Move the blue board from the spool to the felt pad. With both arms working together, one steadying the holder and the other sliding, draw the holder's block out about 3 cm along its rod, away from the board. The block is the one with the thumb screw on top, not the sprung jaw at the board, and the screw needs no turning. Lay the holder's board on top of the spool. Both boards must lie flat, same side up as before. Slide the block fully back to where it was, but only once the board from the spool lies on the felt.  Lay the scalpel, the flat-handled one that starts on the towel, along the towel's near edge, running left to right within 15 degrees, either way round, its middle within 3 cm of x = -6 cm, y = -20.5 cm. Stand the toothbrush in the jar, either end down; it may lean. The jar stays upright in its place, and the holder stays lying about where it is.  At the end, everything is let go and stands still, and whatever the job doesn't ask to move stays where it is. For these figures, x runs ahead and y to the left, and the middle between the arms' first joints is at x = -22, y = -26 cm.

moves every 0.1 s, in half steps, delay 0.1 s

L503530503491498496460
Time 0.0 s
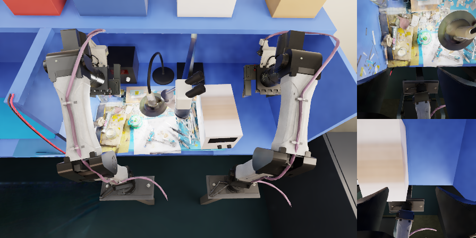C562 R576643355498589546600501503087 L440642353501588548600498502087

L507560505483498495460
L508560507483498495473
L503566510481494495495
L496570511481492495500
L494584510478490496500
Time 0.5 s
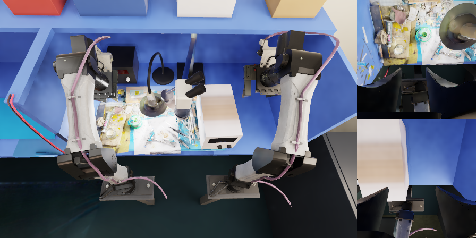C562 R576643355498589546600501503087 L441654353503593537600495503043

L495566509482492497500
L492564503484492498500
L488568504484490498500
L486584503480490496500
L487568501484490498500
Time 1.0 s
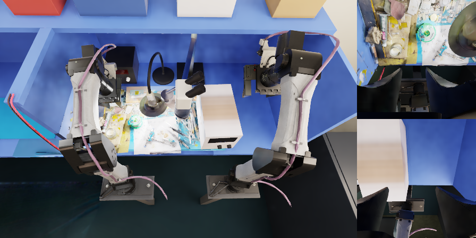C562 R576643355498589546600501503087 L440669355504597525600494507043

L487568499484490498500
L489570500486490497500
L490586498481488495500
L491568495483490495500
L505566498484492496500
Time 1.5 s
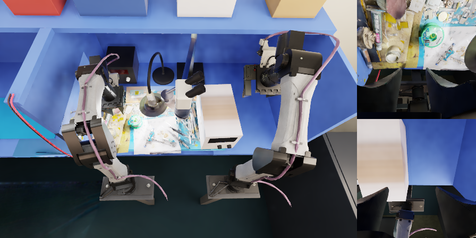C562 R576643355498589546600501503087 L439685355506599513599493512043

L514564501486492497500
L521568502484492496500
L522564498485494494500
L517540500491494496500
L521526502494496498500
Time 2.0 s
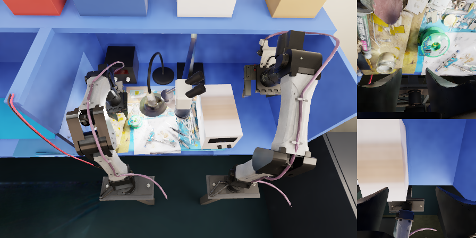C562 R576643355498589546600501503087 L441696355507600505598492516043

L524522505497498497500
L526524504495498496500
L523524501493498497500
L523520502495498496500
L523518502
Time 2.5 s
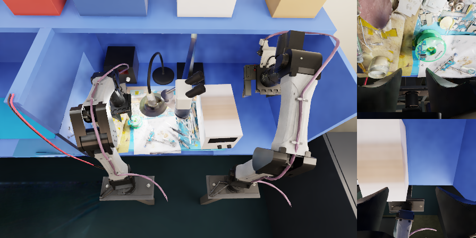C562 R576643355498589546600501503087 L445699356508600503598492516043

L521518502497498497500
L521518502495498496500
L519516501495498496500
L514514501497498497500
L512508502
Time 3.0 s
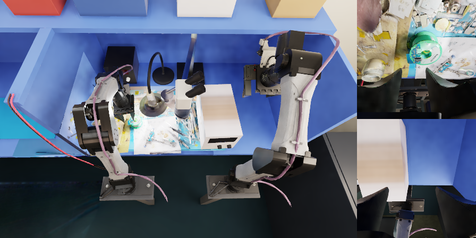C562 R576643355498589546600501503087 L447701356508600501598492516043

L508508501
L508508501
L509508499
L509508499
L507506498
L504504500
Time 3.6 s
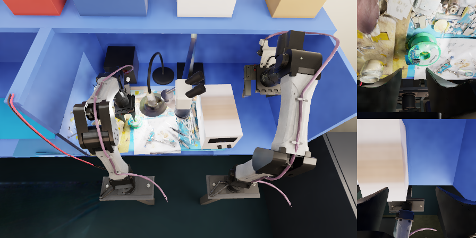C562 R576643355498589546600501503087 L448702356508600501598492516043

L504502501
hold
hold
hold
hold
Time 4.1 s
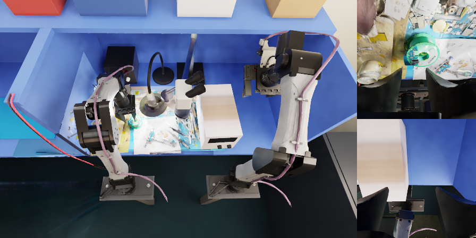C562 R576643355498589546600501503087 L448702356509600501598491517043

L498506499
L498510499
L500514496
L498516495
L497516497
L497516497
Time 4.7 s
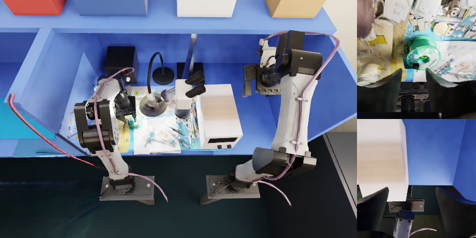C562 R576643355498589546600501503087 L448705356509600501598491517043

L495514496
L495514496
L495510496
L497506497
L497502497
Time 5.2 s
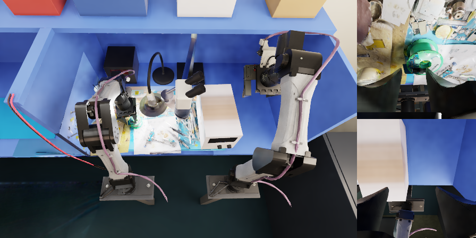C562 R576643355498589546600501503087 L448707356509600501598491517043

L497502497
L495502496
L495502496
L497502497
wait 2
L499500497
hold
L499498497498500499477
L499498497498500499477
L494500498499500502487
L492500499499500504493
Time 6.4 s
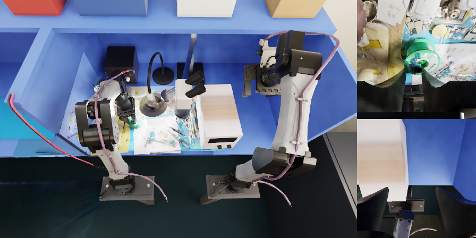C562 R576643355498589546600501503087 L449707356512599501598488517028

L491500496499500504493
L493500497499500504493
L493484497
L492466499
L478460502503510503490
L466454521512518502490
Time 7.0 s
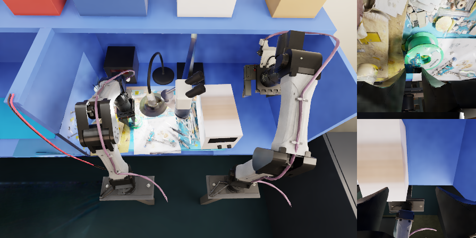C562 R576643355498589546600501503087 L449706352511599495598490517028

L443470525518538503504
L428486526519556501500
L429502507513554501490
L438514495508548501490
L457522494504534500504
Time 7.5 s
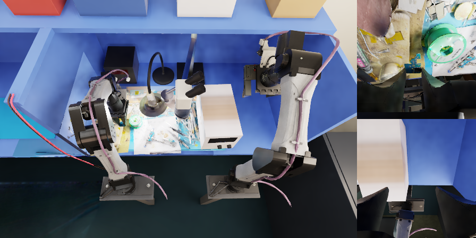C562 R576643355498589546600501503087 L436705352509600498599490492028

L476528491501524498500
L488526498503514499490
L495524502503508499490
L499522504503504499504
L498524506
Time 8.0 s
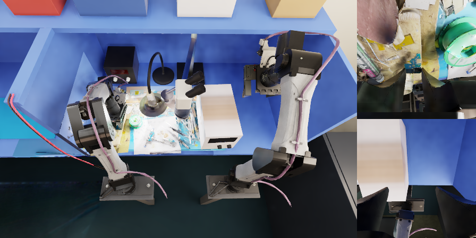C562 R576643355498589546600501503087 L433711350509599496598490483028

L499516504503502499490
L499506504
L499500504503500499504
L499498504
L499498504503500499490
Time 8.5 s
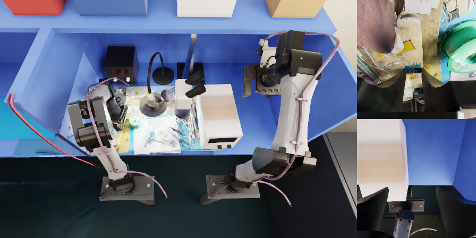C562 R576643355498589546600501503087 L433713350509599496598490482028

L500498506
L500498504503500499504
L500498504
L500498504503500499490
L500498504
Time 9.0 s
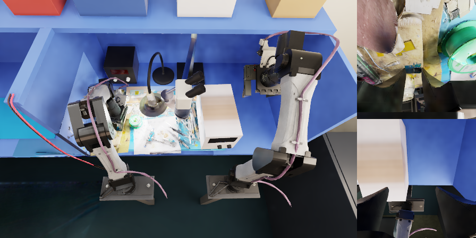C562 R576643355498589546600501503087 L433713350509599496598490482028

L500498504503500499504
L500498504
L503498503503500499490
L503498503
L503498503500500500504
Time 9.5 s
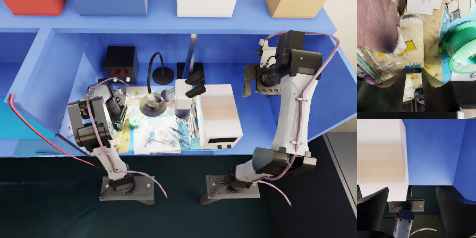C562 R576643355498589546600501503087 L433713350509599497598490482028

hold
hold
L501498503500500500490
hold
L501498503500500500504
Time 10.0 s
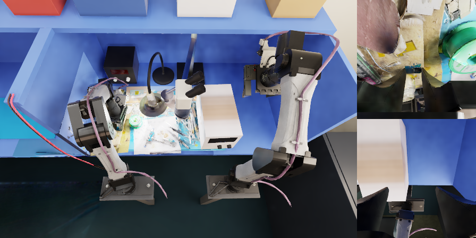C562 R576643355498589546600501503087 L433713350509599497598490482028

hold
R470494478506484496460 L501498503500500500514
R440490455512468492460 L501498503500500500513
R404484426520448486460 L496476509506498502509
R387478409528436483472 L490456520510498506500
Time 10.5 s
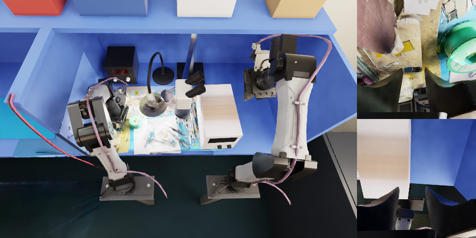C562 R567644350493588547598498518039 L433713350511599497598489482039

R385498404525428484481 L489432517513498505500
R389522410520428486495 L490416509513496505500
R394552424512430485500 L483384500530490505500
R395568433506432485500 L474362496543482506500
R397580445499438485500 L468340483554476506500
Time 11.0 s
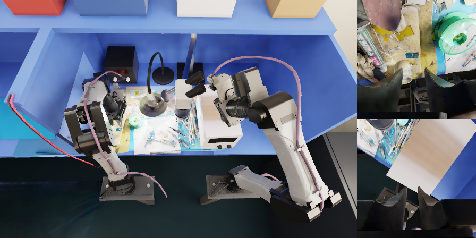C562 R540650330471583547571486569020 L431697350509599507599492485039

R396586453496446483500 L469336475557474503500
R396592464494454483500 L473340464559472502500
R395598472491460479500 L475344458559470502500
R400606487490468477500 L482344452559470504500
R403610495490472477500 L487344452560470506500
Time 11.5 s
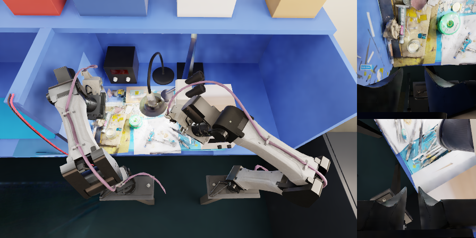C562 R516670323467590529538484591020 L424665341499589545600499504039

R419604505490480477500 L494358455555474507500
R433598513491482479500 L499372459550476509500
R445584519493486484500 L505420476533486504500
R454576519492488486500 L506462490517494500500
R460572521494490489500 L507490498506500496500
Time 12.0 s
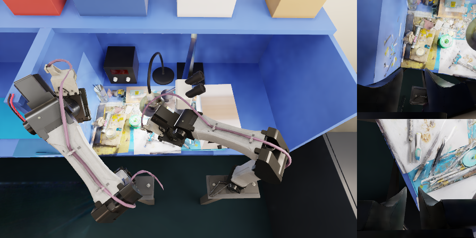C562 R502692326479596520526486595020 L422643334485572568598503519039

R456568524492490493500 L504498500
R462554530493492495500
R466538532496494499500
R471520542500496504500
R477512547502498507500
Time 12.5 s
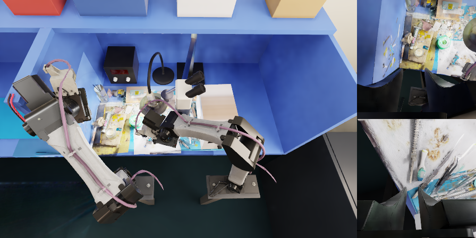C562 R497706330486598514521489597020 L423643334487572568598501518039

R482502536502498507500
R482496523502498507500
R480490514501498509500
R480488512501498509500
R482488512502500507500
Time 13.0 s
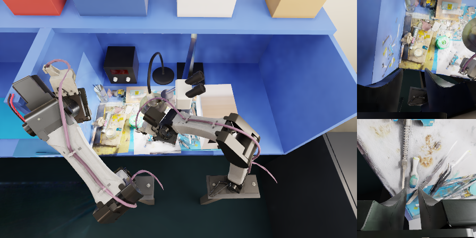C562 R497708333485598514520489597020 L423643334487572568598500519039

R482488512502500507500
R486490509
R493496506
hold
hold
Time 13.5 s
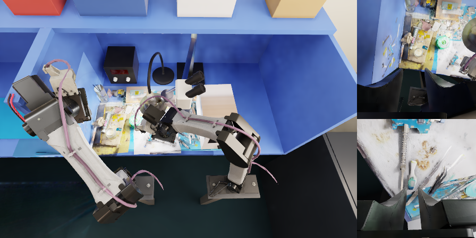C562 R495707335482597515520489597020 L423643334487572568598500519039

hold
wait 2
R497506501500502500500
R495512502
R495516502500504500500
R497518501499506497500
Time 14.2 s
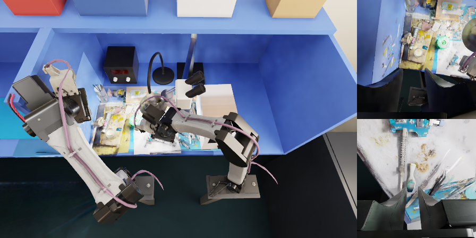C562 R494708335482597515520489597020 L423643334487572569598501519039

R498518499499508497500
R498518499499508497500
R497512501500508500500
R497512501500508500500
R497514501500508500500
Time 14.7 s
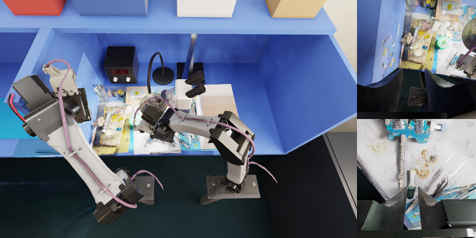C562 R493711336482597515522489597020 L423643334487572569598501519039

R503512499501508498500
R505508498501506498500
R505504498
R508504497
R508504497
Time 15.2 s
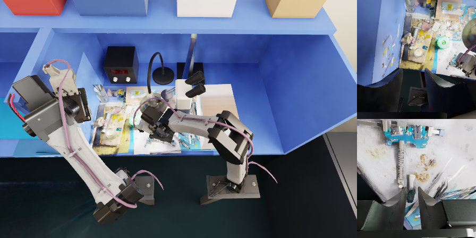C562 R492712336481597515524489597020 L423643334487571569598501519039

R508504497
R508504497
R508504497
R506504496
R506504496
